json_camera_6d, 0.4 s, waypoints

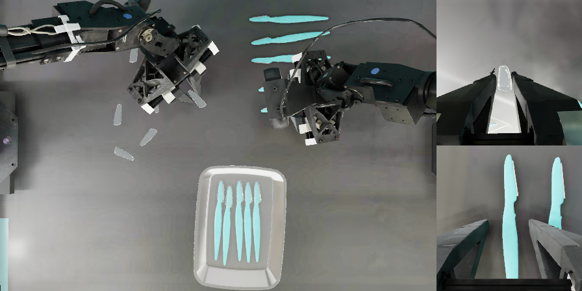R 137 -73 854, -33 7 94, -16 -99 1, 31. L -47 -92 831, 28 31 91, 74 -68 0, 12. Camera 870, -2 -1 -100
{"right": {"position": [0.137, -0.073, 0.854], "rotation": [-0.932, 0.144, -0.333, -0.157, -0.987, 0.014], "gripper": 0.031}, "left": {"position": [-0.047, -0.092, 0.831], "rotation": [-0.613, -0.667, 0.423, 0.737, -0.676, 0.002], "gripper": 0.012}}

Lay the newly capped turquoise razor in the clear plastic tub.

{"right": {"position": [0.139, -0.073, 0.856], "rotation": [-0.933, 0.142, -0.330, -0.159, -0.987, 0.025], "gripper": 0.022}, "left": {"position": [-0.033, -0.073, 0.829], "rotation": [-0.794, -0.438, 0.422, 0.483, -0.875, 0.000], "gripper": 0.000}}
